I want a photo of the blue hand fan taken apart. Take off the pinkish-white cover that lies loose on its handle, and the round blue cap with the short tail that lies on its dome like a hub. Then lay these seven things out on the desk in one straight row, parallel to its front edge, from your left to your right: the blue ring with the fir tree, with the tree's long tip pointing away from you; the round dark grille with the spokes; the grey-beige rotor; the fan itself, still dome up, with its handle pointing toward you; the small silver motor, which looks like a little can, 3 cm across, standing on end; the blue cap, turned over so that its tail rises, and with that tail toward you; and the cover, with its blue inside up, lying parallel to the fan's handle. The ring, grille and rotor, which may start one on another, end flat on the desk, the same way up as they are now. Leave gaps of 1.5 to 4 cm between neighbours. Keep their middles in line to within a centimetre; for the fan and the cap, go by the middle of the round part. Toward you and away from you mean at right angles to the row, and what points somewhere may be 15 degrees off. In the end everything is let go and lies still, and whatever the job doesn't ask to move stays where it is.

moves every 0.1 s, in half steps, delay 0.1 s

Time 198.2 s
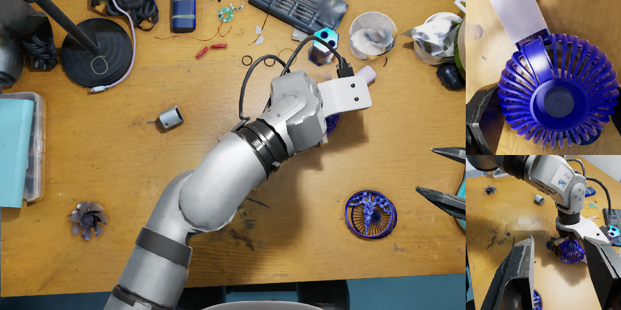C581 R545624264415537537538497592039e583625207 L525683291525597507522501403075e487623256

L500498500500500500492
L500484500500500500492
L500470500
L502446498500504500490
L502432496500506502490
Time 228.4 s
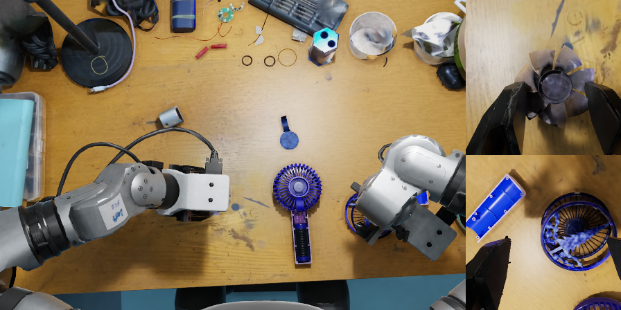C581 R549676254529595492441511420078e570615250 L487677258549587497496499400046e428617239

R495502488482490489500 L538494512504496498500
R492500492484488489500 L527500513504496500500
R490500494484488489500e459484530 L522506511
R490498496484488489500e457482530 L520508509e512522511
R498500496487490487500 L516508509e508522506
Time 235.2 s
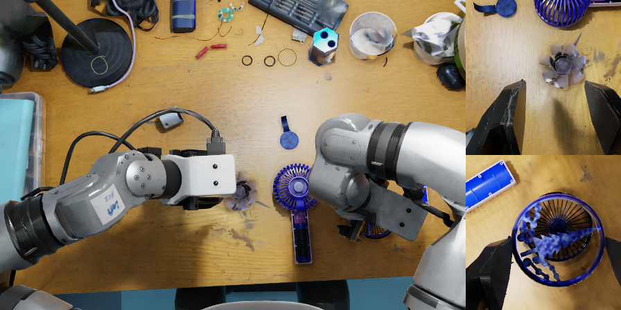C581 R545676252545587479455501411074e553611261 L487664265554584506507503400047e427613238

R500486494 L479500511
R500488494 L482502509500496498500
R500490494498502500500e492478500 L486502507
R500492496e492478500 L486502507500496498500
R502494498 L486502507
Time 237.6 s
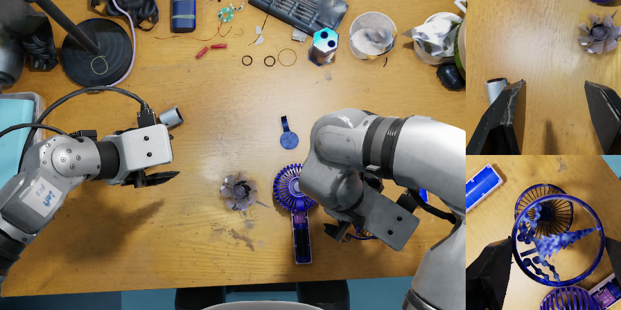C581 R539671251539589475440504420074e549602261 L468662275561577517524503403047e422612227

R464500502508532502500 L432482545507484484500
R464502502508532502500 L428480545507482484500
R464502502508532502500 L428480543505482484500
R464502504506532502500 L430480543505482482500
R462500504506532502500 L430480545505482480500
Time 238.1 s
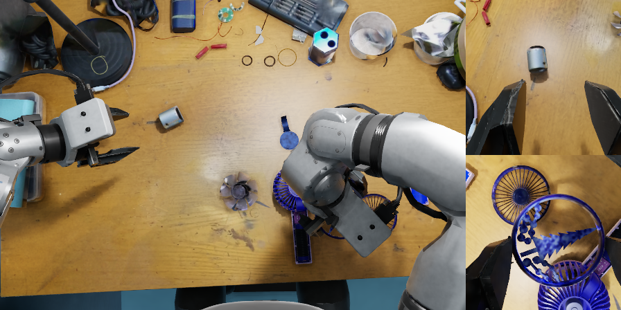C581 R531671251532591472423507436074e545600261 L453660284566571526535502406047e422614226

R462500504506532502500 L430478545507482480500
R456500504508538502500 L436478539507484484500
R450502506508542502500 L442478535507486486500
R446502506506546502500 L463480524506490490500e503522512
R446500506504548502500e492506504 L479482513506492494500e502514502
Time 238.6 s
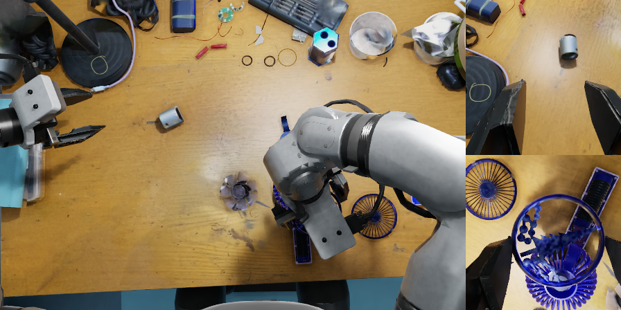C581 R521672252522592468409509460074e542599261 L442659290570563533544498410047e423618231

R444500508504550500500e492508504 L490482508506496498500
R440498505502548502500 L496480510506498498500
R440498505502548502500 L498488506
R440498505500548502500 L498490506
R440498507500548502500 L498490504
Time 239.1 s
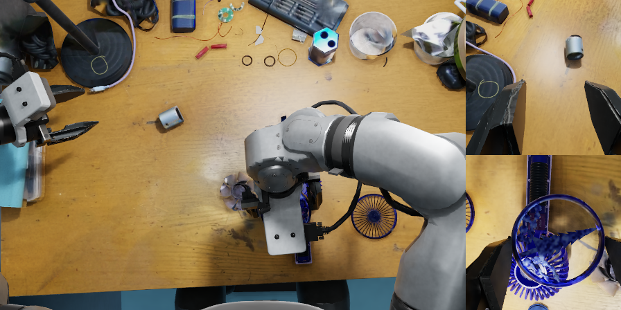C581 R510672252512592463401510494074e539600262 L441658291570562535545500410047e423620231

R438496509500548502500 L498492502
R438496509500548502500 L500494502
R436496509498548502500 L500496502
R438496509502548502500e484510501
R437494511506548502500e484506501
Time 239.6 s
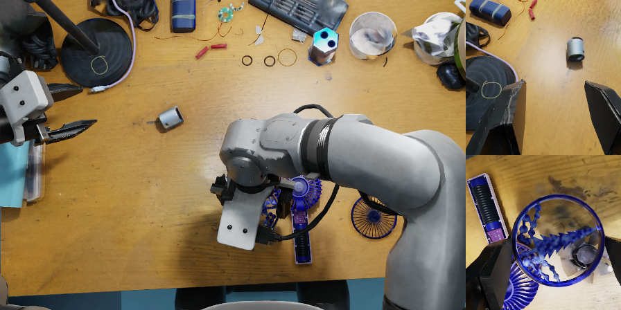C581 R497672253500592461405512528074e533600262 L441657291570562536545500411047e423619231

R440496509510548502500
R440496503510546500500
R440494507512546503500
R442494507512546505500
R442494507510546506500
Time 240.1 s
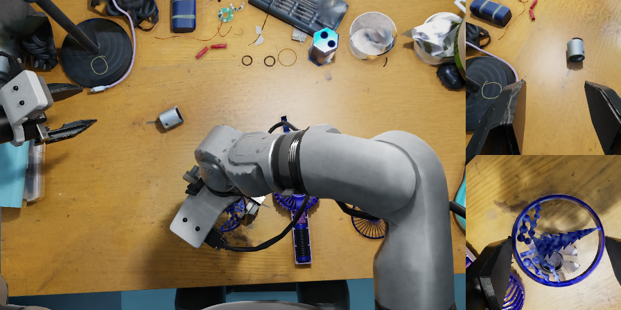C581 R485673254488595471421509560074e527601261 L441657291570562536545500411047e423619231

R442494507510546506500
R440494509508548508500
R439492513508548508500e476520499
R439490511508548510500e478524499
R439490511506548510500
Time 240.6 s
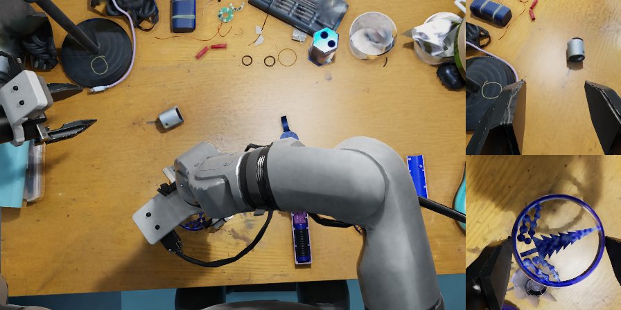C581 R474673254478596482445503583074e521603260 L441657291570562536545500411047e423619231

R439490511505548512500
R440492509501548514500
R442492509501548516500
R442490509499548516500
R442490509499548518500
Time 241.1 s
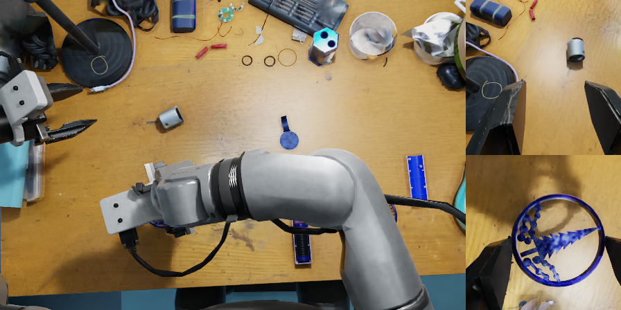C581 R462673255467594495476496597074e515608258 L441657291570562536545500411047e423619231

R442490509497548518500
R442490509495548520500
R442490509495546520500e483554487
R442492509495544522500e485560485
R445492514495542522500
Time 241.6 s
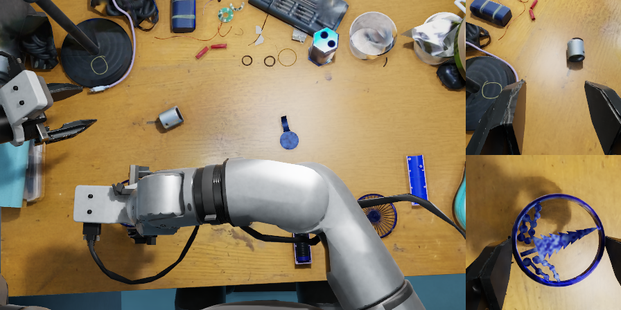C581 R450674254456590505509499600074e510616256 L441657291570562536545500411047e423619231

R461506520499530516500
R477522513500518510500
R488528509500508506500
R494526510502506504500e498530490
R494516506e500526492
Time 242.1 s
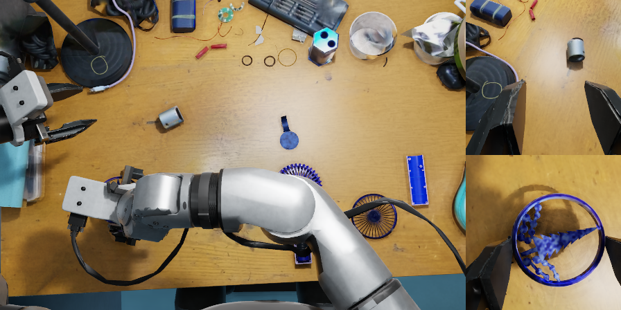C581 R445679257452587511523500597074e508624253 L441657291570562536545500411047e423619231

R494510504
R494506506
R496510504
R496512502
R496514500
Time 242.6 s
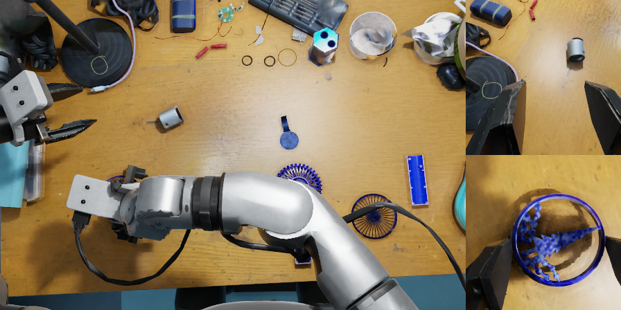C581 R445681258452587512523500597074e508627252 L441657291570562536545500411047e423619231

R494512500
R496508500
R496504502
hold
hold
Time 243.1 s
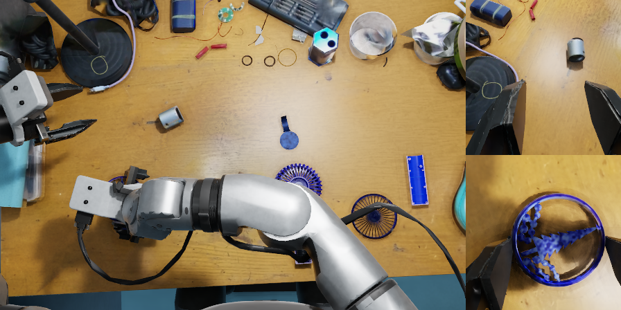C581 R445683258452587512524500597074e508628252 L441657291570562536545500411047e423619231

R496498498
R496498498
R496498498
R496496498
R496496498
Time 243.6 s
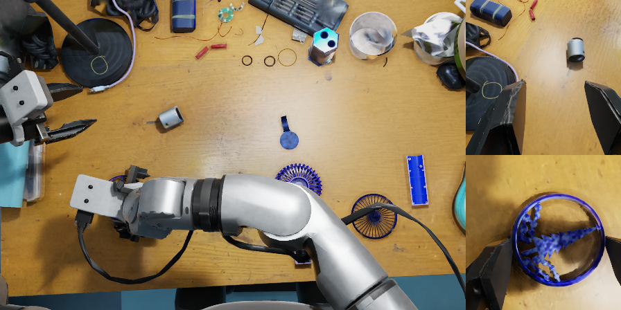C581 R445683258451586512524500597074e508628252 L441657291570562536545500411047e423619231

hold
hold
hold
R500500500500500500514
R500500500500500500506
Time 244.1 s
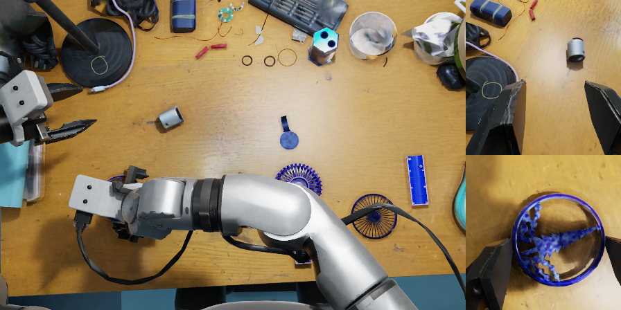C581 R444683257451586512524500597075e508627252 L441657291570562536545500411047e423619231

R500484500
R500470500
R502444498
R504426498
R520426495498494498500
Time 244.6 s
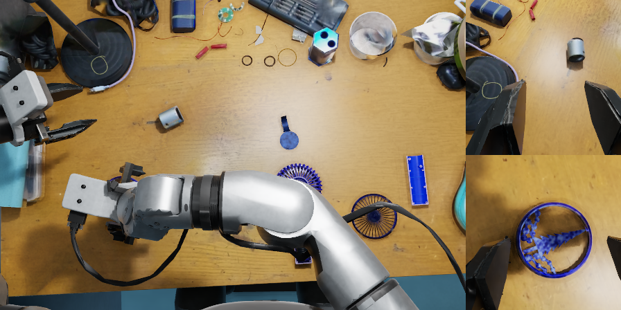C581 R444675258451586513524499597078e510625254 L441657291570562536545500411047e423619231

R538438490496490498500
R563464489496482496500e547514526
R573484483498476496500e557528525
R581494488500474496500
R552492496504482498500
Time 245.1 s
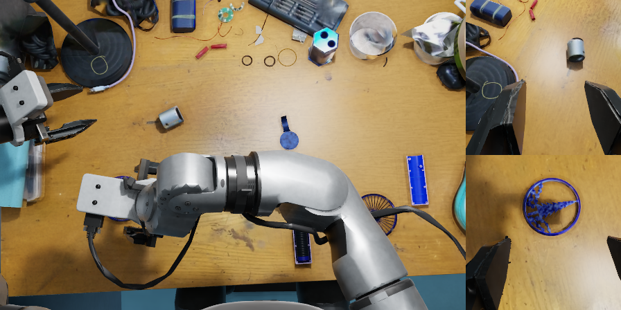C581 R458668258452588507513499599078e519625259 L441657291570562536545500411047e423619231

R553496486500480498500
R563498485498478498500
R581500488498476496500
R553498488500480498500
R553498488500480498500e552478510
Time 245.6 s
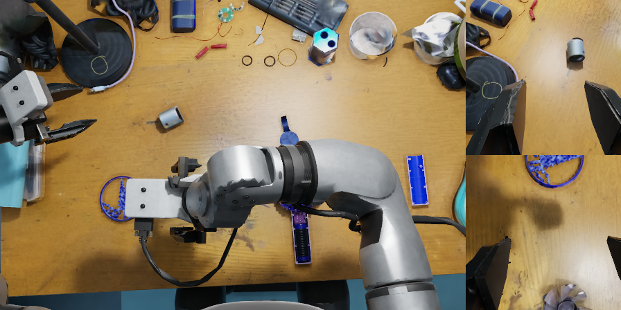C581 R472668256454589500499499600078e532626262 L441657291570562536545500411047e423619231

R562498491500478498500e566472509
R580502494502476498500
R549502486500480500500
R552502490500482498500
R562502491500478498500e567474489
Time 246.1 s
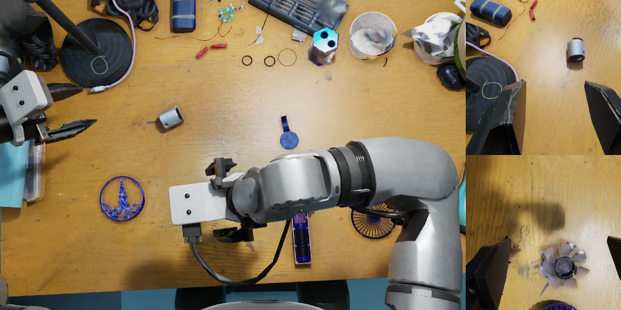C581 R485668254455589493485500599078e546622262 L441657291570562536545500411047e423619231

R580504494500476498500e587468478
R550502490500482500500
R548502490500480502500
R563504489498478500500
R582504496500476500500
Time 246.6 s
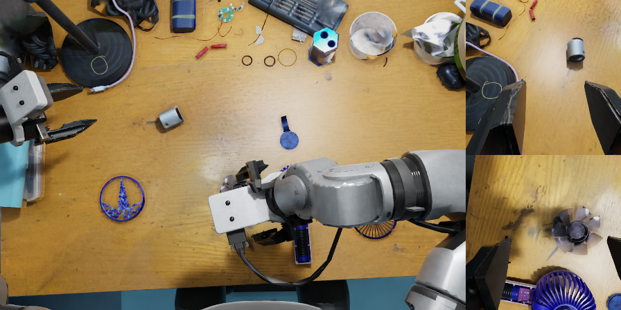C581 R500668254457589487472500596078e560617257 L441657291570562536545500411047e423619231

R550502490500480500500
R550504490500480502500
R561504489498478502500
R582506494498476500500
R552504492498480500500
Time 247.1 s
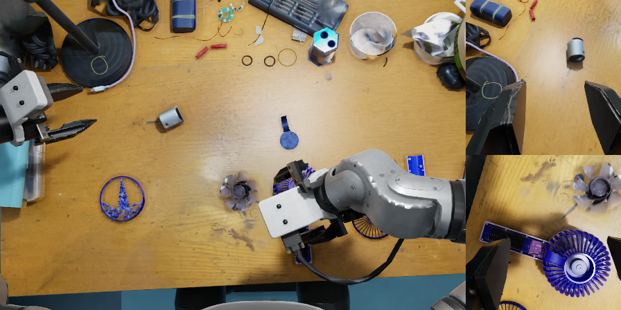C581 R515668252458589480458501591078e573612246 L441657291570562536545500411047e423619231

R554504494500482500500
R566504495498480502500
R584504496498478502500
R556504496498482502500
R558502495498482502500
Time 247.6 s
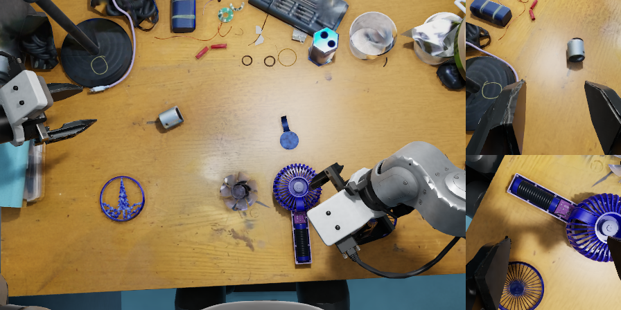C581 R528669251461588474445500583078e579609236 L441657291570562536545500411047e423619231

R568504495498482502500
R580504496498482502500
R560502495498486502500
R548510496498490502500
R542518496496494500500
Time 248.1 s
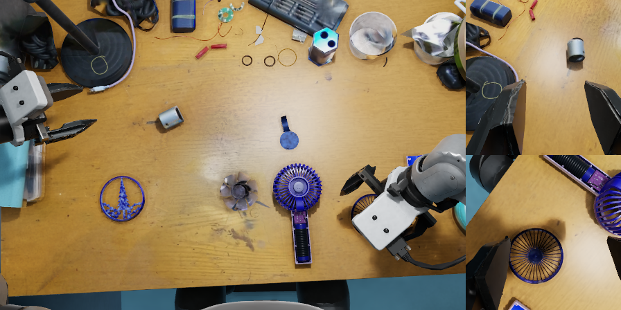C581 R540669250462587468434499575078e580608232 L441657291570562536545500411047e423619231

R540522496496494500500
R534520498
R528516497498498500500
R518516497e504516496
R510516496e502516496
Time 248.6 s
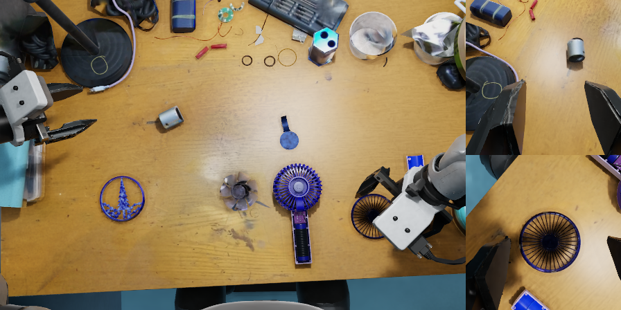C581 R546674249463586464430500572078e581610232 L441657291570562536545500411047e423619231

R506514504
R506512510
R508516504
R508512502
R508506500
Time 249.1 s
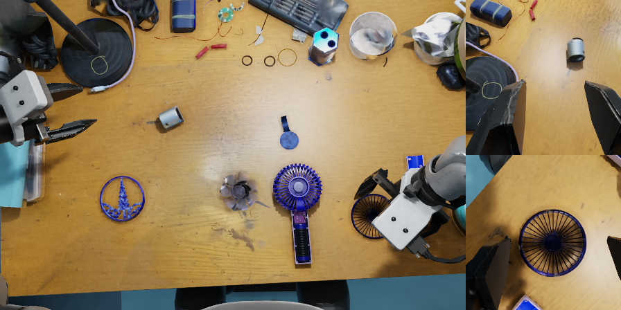C581 R546676250463586465430499571078e581612232 L441657291570562536545500411047e423619231

R506502498
R506502498
R506502498
R506502498
R506502498
R504500498
hold
